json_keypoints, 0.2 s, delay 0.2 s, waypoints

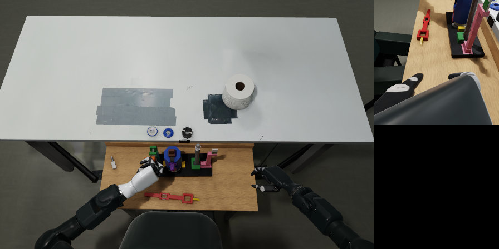R 375 -279 66, -3 85 -53, 100 3 0, 35, tips -17 86 195, -10 135 187, -19 101 133, -40 110 125, -61 122 120. L 413 113 117, 73 -10 -68, 5 -98 19, 17, tips 60 102 162, 52 153 157, 50 112 118, 72 114 107, 94 120 97. Camera 77 -37 1145, 44 2 -90, 5 -100 0
{"right": {"points": [378.2, -380.9, 129.5, 347.5, -279.9, 66.1, 402.7, -278.1, 66.4], "thumb": [-16.6, 85.6, 194.6], "index": [-9.6, 135.3, 187.1], "middle": [-18.6, 100.6, 133.4], "ring": [-40.0, 109.8, 125.4], "little": [-60.8, 122.2, 120.1]}, "left": {"points": [325.2, 124.4, 198.6, 413.7, 94.6, 120.9, 411.7, 131.2, 113.7], "thumb": [60.2, 102.1, 162.1], "index": [52.1, 153.3, 156.5], "middle": [50.3, 112.0, 117.9], "ring": [71.8, 114.1, 107.0], "little": [94.1, 119.6, 96.7]}}

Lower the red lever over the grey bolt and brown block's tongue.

{"right": {"points": [379.3, -381.2, 129.5, 345.3, -280.4, 66.3, 405.0, -278.2, 66.0], "thumb": [-16.7, 86.6, 194.4], "index": [-9.8, 133.9, 186.7]}, "left": {"points": [317.2, 125.3, 196.8, 404.7, 103.1, 117.1, 403.8, 122.7, 113.2], "thumb": [60.3, 101.8, 162.1], "index": [52.1, 153.1, 156.5], "middle": [50.3, 112.0, 117.8], "ring": [71.7, 114.1, 106.9]}}
